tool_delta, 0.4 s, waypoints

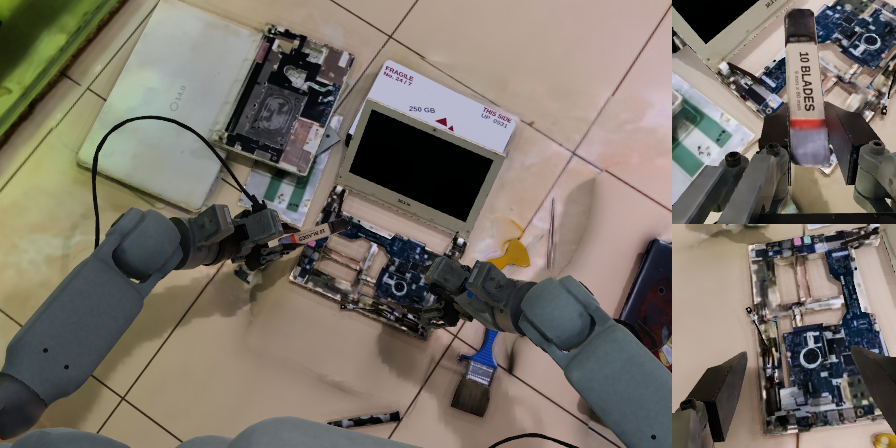R 125 1334 254, -56 79 27, 48 4 87, 70. L -63 1332 335, 67 71 21, 31 -1 -95, 23. Camera 1467, 0 97 26, 100 0 0

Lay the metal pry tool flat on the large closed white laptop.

R451476475474494543501 L461436466535500463485
